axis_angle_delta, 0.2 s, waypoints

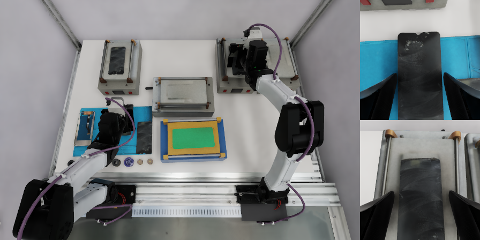R 585 -243 121, 89 2 -45, 4 -100 2, 83. L 315 276 45, 83 2 -55, 0 -100 -4, 68. Camera 20 24 844, 34 0 -94, 0 -100 0

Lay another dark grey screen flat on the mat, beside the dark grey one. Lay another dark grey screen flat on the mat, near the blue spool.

right position: -0.7 0.0 -1.5; rotation: 0.00 0.98 -0.18 3.0; gripper: 8.4
left position: 0.0 0.0 0.0; rotation: -0.54 0.01 0.84 0.1; gripper: 6.2
